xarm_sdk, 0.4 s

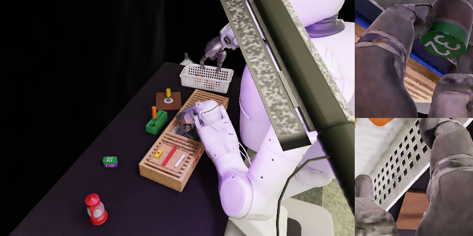R 395 -390 115, -1 -12 -99, -100 9 0, 59, tips -56 -60 202, -53 -131 202, -26 -77 96, -5 -81 91, 14 -87 80. L 348 -14 49, 1 -29 -96, 100 -5 2, 29, tips -43 77 196, -43 117 196, -22 72 103, -2 75 100, 16 82 88. Camera 82 756 804, 30 -69 -66, -91 -40 1
right.set_servo_cartesian([395.0, -390.2, 115.3, 179.9, -7.2, -95.2])
right.set_gripper_position(530)
right.move_thumb(-55.8, -60.1, 201.9)
right.move_index(-52.9, -130.7, 202.0)
right.move_middle(-25.6, -77.0, 96.2)
right.move_ring(-5.2, -81.2, 91.4)
right.move_little(14.0, -86.7, 80.5)
left.set_servo_cartesian([347.7, -14.0, 49.0, 178.5, 16.8, 86.8])
left.set_gripper_position(264)
left.move_thumb(-42.6, 77.3, 196.0)
left.move_index(-42.9, 116.6, 196.5)
left.move_middle(-21.9, 71.9, 103.0)
left.move_ring(-2.0, 75.2, 100.1)
left.move_little(16.2, 82.2, 87.7)

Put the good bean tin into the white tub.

right.set_servo_cartesian([395.3, -390.5, 115.5, 179.9, -7.2, -95.2])
right.set_gripper_position(553)
right.move_thumb(-55.4, -61.0, 201.9)
right.move_index(-52.8, -130.6, 202.0)
left.set_servo_cartesian([348.4, -15.7, 44.6, 178.4, 16.2, 86.7])
left.set_gripper_position(99)
left.move_thumb(-42.9, 76.4, 196.3)
left.move_index(-42.6, 115.9, 196.3)
left.move_little(16.1, 82.4, 87.6)
